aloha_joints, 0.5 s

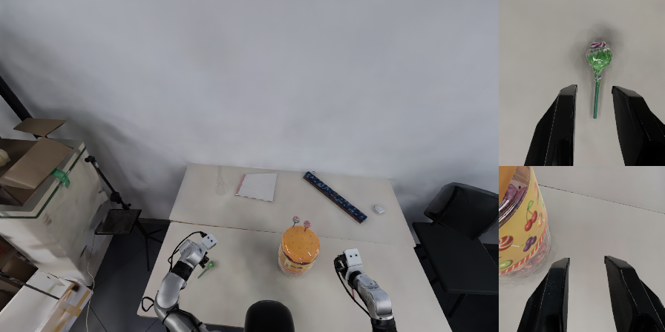R joints -21 -83 -23 -7 83 70 5, 315 -280 182, 75 18 -64, 23 -97 0, 21. L joints -89 76 -72 12 -45 62 -52, 324 242 92, 22 -22 -95, -67 -74 2, 21. Camera -57 64 1064, 69 2 -72, 6 -100 3
[-1.556, 1.331, -1.250, 0.217, -0.794, 1.078, -0.910, 0.26, -0.371, -1.445, -0.408, -0.130, 1.454, 1.224, 0.082, 0.25]

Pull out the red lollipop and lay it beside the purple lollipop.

[-1.556, 1.331, -1.250, 0.217, -0.794, 1.078, -0.910, 0.26, -0.612, -1.296, -0.350, -0.308, 1.602, 1.041, -0.150, 0.26]
